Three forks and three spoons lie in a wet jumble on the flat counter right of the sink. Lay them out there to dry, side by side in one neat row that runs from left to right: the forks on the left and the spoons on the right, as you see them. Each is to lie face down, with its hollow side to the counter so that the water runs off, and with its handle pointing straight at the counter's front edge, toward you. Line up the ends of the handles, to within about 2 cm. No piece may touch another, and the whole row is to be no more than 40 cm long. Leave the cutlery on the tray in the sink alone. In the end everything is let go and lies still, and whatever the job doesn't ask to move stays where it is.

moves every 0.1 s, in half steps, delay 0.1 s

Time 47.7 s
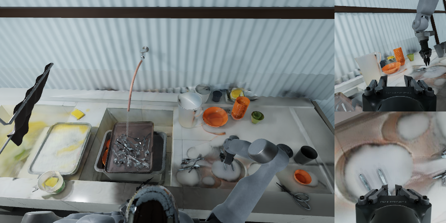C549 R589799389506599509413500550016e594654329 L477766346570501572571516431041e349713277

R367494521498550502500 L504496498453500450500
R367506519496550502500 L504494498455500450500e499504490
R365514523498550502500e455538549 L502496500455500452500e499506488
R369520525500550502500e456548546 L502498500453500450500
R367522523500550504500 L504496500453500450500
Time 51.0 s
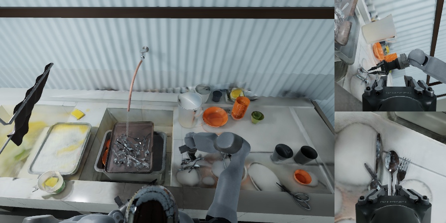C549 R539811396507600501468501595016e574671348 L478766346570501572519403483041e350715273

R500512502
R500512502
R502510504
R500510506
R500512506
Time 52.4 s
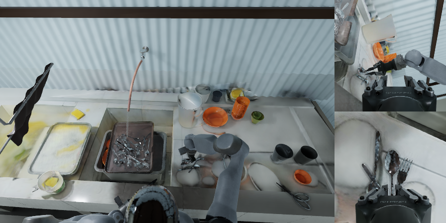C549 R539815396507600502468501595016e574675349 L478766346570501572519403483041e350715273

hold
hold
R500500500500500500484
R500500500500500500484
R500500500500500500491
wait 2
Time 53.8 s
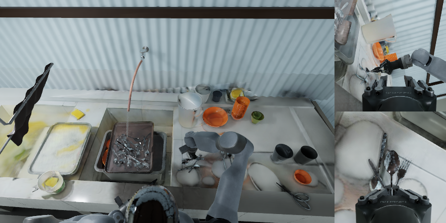C549 R540802395508600505449500586004e577663344 L480766346571501570517403484041e352719274

R513440449504424494497 L586504539496516496500
R513440447504422496497e537432448 L607508548494520496500e547594523
R513440447506422498497e547438439 L617502554494522494500e560602533
R509442445506422498497 L613508558494520494500
R511442443506422498497 L607508556496516496500
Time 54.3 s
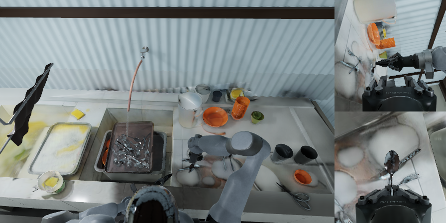C549 R543787384505599516404500530004e585647331 L508767356583501556509401487041e363738282

R511442445506422500497 L599510557496512498500
R511442447506422502497 L589510555496506500500
R511442447508424504497e583484399 L583508554e578558538
R510450455506438504497e575496408 L575508548e576552530
R504460462504450506497 L569506548
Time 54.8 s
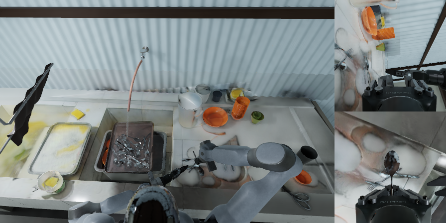C549 R546773372491597521408500461004e597637313 L532767368586501551507401489041e381754294

R501476482502474504497 L561508547
R502492492e487480491 L558506541
Re472472506 L546510532
L537510526
L519510515
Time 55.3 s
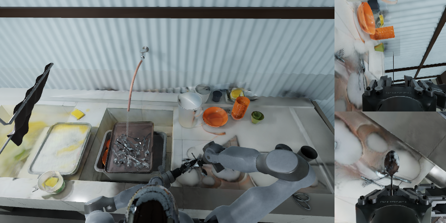C549 R547770370487597521413499450004e600635306 L545767377586501552507401489041e395760301

L506506506e510506497
L500506502e504504494
L500506502
L500506500
L500506500
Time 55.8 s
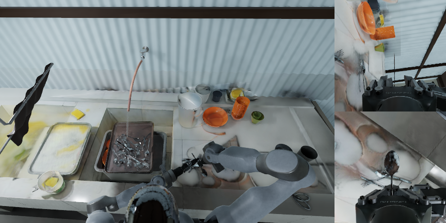C549 R547770370487597521413499450004e600635306 L546768378586501552507401489041e397761301

hold
hold
hold
hold
hold
L502502500500502500460
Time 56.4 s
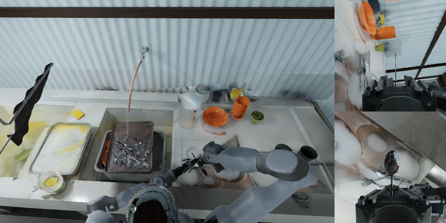C549 R547770370487597521413499451004e600635306 L546768378586501552508401489041e397761301

L504504500500502500460
L502502502500500500470
L502498500502500498490
hold
hold
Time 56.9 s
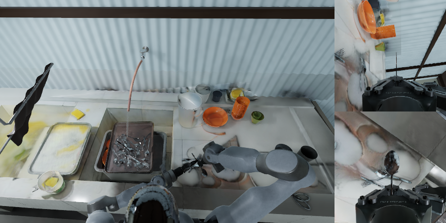C549 R547770370487597521413499451004e600635306 L546769378586501551507401489002e397761301

hold
hold
R500496500500500500525
R500492500500500500525
R504474494500498500520 L500500500506500506499
R505456488500498500506e482460463 L500498500515500509499
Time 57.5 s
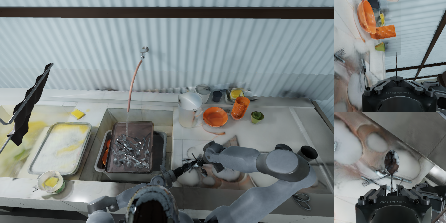C549 R547768369487597521413499450027e599633304 L546770378586501551509401487002e397760303

R508456492e474454463 L500494500539500522499
R510466495 L498496502562500535499
R506484496 L498496500572502542499
R502494498e476478499 L498496500577502546499
Re468476506 L498496502577502546499e489478527
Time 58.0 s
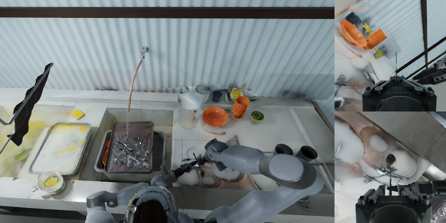C549 R547761368486597521414499450028e596627298 L546770378586501551537430439002e395756309

R504502500 L500496500577502546499e493482522
L498498502577500546499
L498496502579500546499
Re474484505 L498498500579502546499
R500500502e468480506 L498498500577502546499
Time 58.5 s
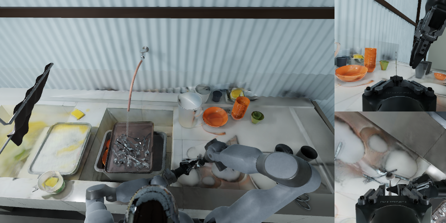C549 R547761368486597521414499450028e592624299 L547769378586500551550507414001e394750317

L496498502577500546499e497480522
L498496500579500546499e499482518
R498500504 L498498502577500546499
R498502504e476488507 L498496504579500546499
R498512504e477492515 L500494502579502546499
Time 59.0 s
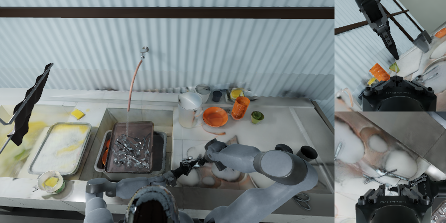C549 R547761369486597521414499450028e589623301 L546769378586501551530579448001e394743324

R500522504 L502498498577502546499
R498530504 L500494502566500538499e507474526
R496534506 L502496498556500533499e507480520
R494532506 L500498500529500518499
R494526504 L500496500508502504499
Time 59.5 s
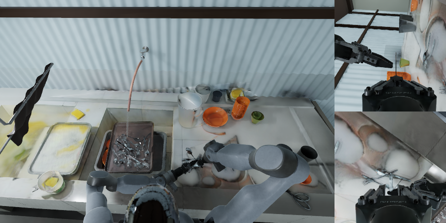C549 R547768370487597521413499450028e587624306 L546769378586501551501600496001e396737331

R496514504
R498506502 L498498502
L498496504
L498496504
L498498502
L498498502
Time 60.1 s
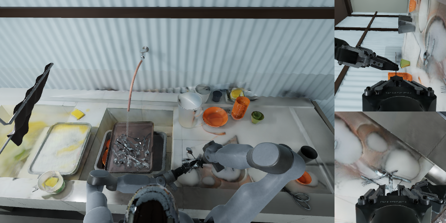C549 R546769371487597521413499450028e587625308 L547769378587501550501600497001e396736331

hold
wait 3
R500500500500500500472
R500500500500500500472
R500500500500500500483
R498500498500500500493
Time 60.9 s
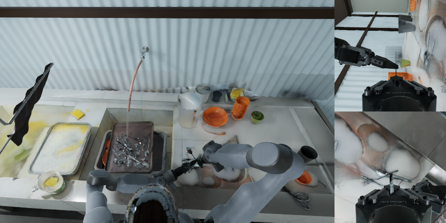C549 R547769371487597521413500450008e586625309 L546769378587501550501600497001e395736331

R498500498500500500493
R498500498500500500493
L492500494500500500540
L483500489500500500540
R502500500 L459500474498498500532
L438502459498498500513
R519502509500502500493 L419502448496498498500
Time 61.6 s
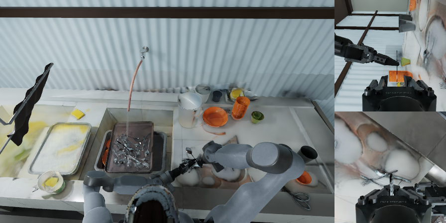C549 R546769370487597521413499450008e587625309 L540768376586501551501600497039e390734328

R533506514 L411500445494496496500e418498428
R569518520498510498493 L403498443490490495500e415500414
R593532519496518498493 L401496443488488493500
R615544520496524498493 L403490445490488493500
R623550517496526498493 L401494447488486493500
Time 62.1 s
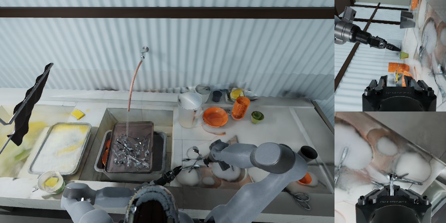C549 R563775374490597521409499458008e592630309 L513767363581501559506599491041e368730309

R629552515496526498493e550550503 L401496445487486491500e435470407
R629552515496526496493e550552503 L399496445487488491500e439462405
R627554515494526498493 L399496447490488493500
R627554515494526498493 L401494451490486493500
R633554517494528498493 L418498456490488493500
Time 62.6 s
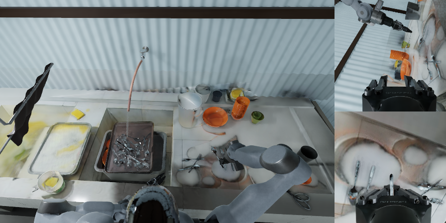C549 R593788378495598518402499479008e601642311 L486766351573500568515598483041e354719290

R631552515494528498493 L432500462492492492500
R633552515496526496493 L465500478496496496500
R631552513496526498493 L489504491
R611554510496522498493
R591552511496518498493 L502502498
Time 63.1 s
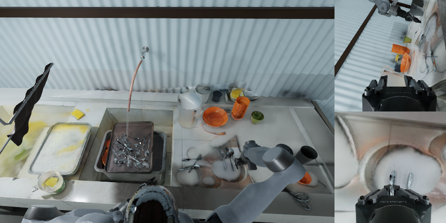C549 R623801381500599514400500501008e606655317 L477765346571500571518596481041e350712283

R550552507498510500493 L500504498
R528550504 L500504498
R508544500
R506536498e491524521
R504524500e491516519 Le499504490
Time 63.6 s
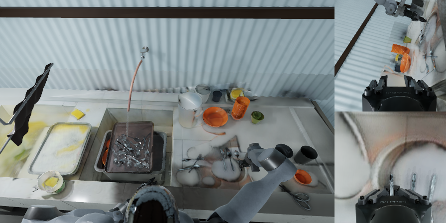C549 R629812382500599513400499505008e607665322 L477765346570501571518596481041e350712283

R506516498 Le499504490
R504508498
R502504496
R502504496
R502502496
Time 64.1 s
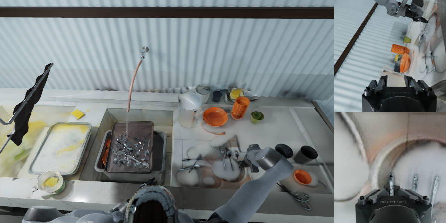C549 R629814383500599513400499505008e606667324 L477766346570501571518596481041e350712282

R502502496
R502504496
R502502496
R502502496
R502502496498502500514 L500500500487500487500
R502500496498502500513 L500500500475500473500
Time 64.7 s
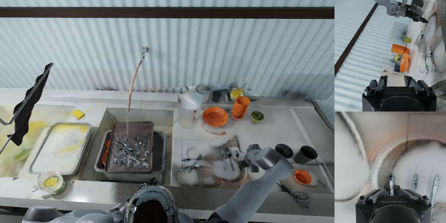C549 R629814383500599513400499506009e606666323 L478766346571501571522595477041e350712282

R502482496500500498511 L500498500462498462500
R506466496 L500498500455498454500
R484448505500510500500 L502494500453500450500
R466442510498518500500 L500496502453500450500
R427452518496532502500 L498498502453498452500
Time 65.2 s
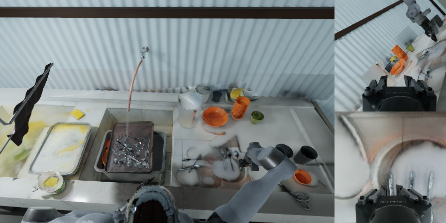C549 R626806383502599512401500513019e604661323 L478766346571501571555561444041e350712282

R401464525496546502500 L500498500453498452500
R377476527496550502500e446468537 L502496500453500452500
R373480527494552502500e440474543 L500498500453500452500
R375482527494554502500 L500496502455498452500
R377486529496554502500 L500498500453498452500e500506492
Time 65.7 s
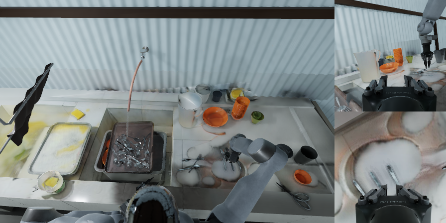C549 R599799389504600506420500560019e594654329 L477766346570501571571503430041e349711281

R377498527494554502500 L502498500453500450500e499506490
R375506527494554504500 L500496500455500450500
R379512531496554504500e468532536 L500500502453498452500
R382516532498554504500e472540534 L502498500453498452500
R378520533498554506500 L504496500453500450500
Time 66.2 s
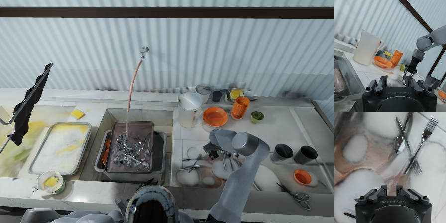C549 R568801395502600500461501592019e582658339 L477766346570501572560443443041e349712279

R379518531498554504500 L502498500453500450500
R401514527500546504500 L502498500455500452500
R417512525500536504500 L504498498455500452500
R459506516502518502500 L506500498460500458500e503514482
R485500511e504510502 L504500500468500466500e503514478
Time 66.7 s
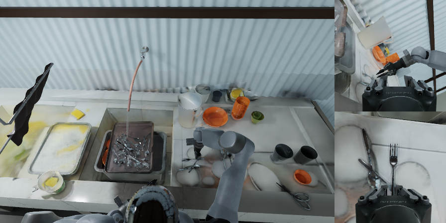C549 R545805400498600499496501600019e575665346 L477766346570501572526406476041e349713276

R502498504e510506497 L502498500483500481500
L502498500496500496500
hold
hold
hold
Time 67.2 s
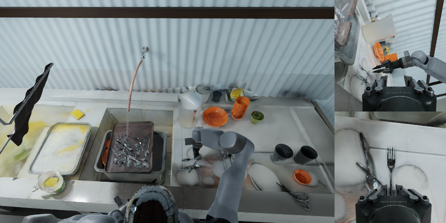C549 R545805401498600499496500600019e576667346 L477766346570501572519403483041e350715274

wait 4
R500514502
R500528500
R500538500
R498538502
R498534504
R498530504
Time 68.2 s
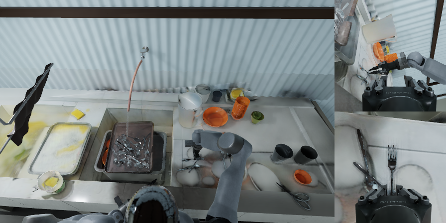C549 R545812400498600499497501600019e575671347 L478766346570501572519403483041e350715274

R498522504
R498516502
R496508504
R496504504
R496500504
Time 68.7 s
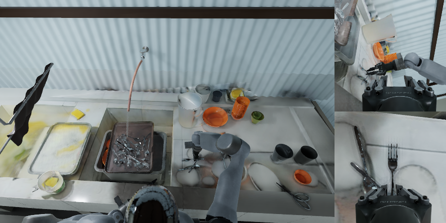C549 R545816400498600499497501600019e574674348 L478766346570501572519403483041e350715274

R498500504
hold
hold
hold
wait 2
R500500500500500500481
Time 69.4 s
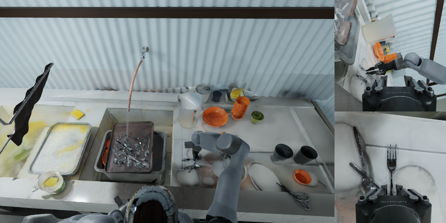C549 R545816401498600499496501600019e574674348 L478766346570501572519403483041e350715274

R500500500500500500481
R500500500500500500489
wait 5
R500496500
R500490500
R500470498
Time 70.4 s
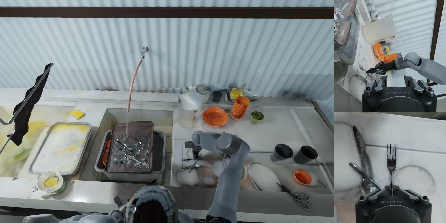C549 R545815401498600500496500600005e574672348 L478766346570501572519403483041e350715274

R502452496500498500497
R503440488500480496497
R505438478500462494497
R502442464500444494497e505440478 L502500500
R504448456502430492497e507438474 L504500500e501508488
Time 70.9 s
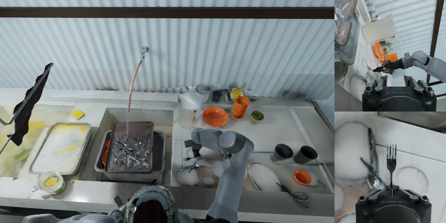C549 R545802398502600501470500595005e575661344 L478766346570501572519403483041e350716274

R503450448504424492497 L529502510498506498500e510528491
R501450448506424492497 L551504519498510496500
R501450448506424492497 L584502536498514496500
R501452446506424494497 L609506544496520496500
R503450446506424496497e531444446 L621500552498522494500
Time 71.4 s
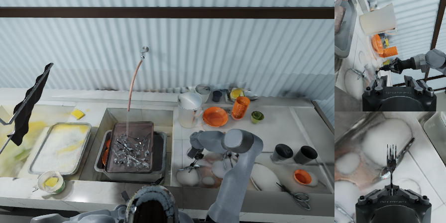C549 R545789388506599510415499552005e577646335 L495767351577501563514402485041e357728277

R503450446508424496497e545452439 L619506554496522496500
R501452448508426500497 L611506554496518496500e575588546
R499452444508426500497 L603506556498514498500e578580542
R503452448508426502497 L591508555498506500500
R499452448508426504497 L583504556
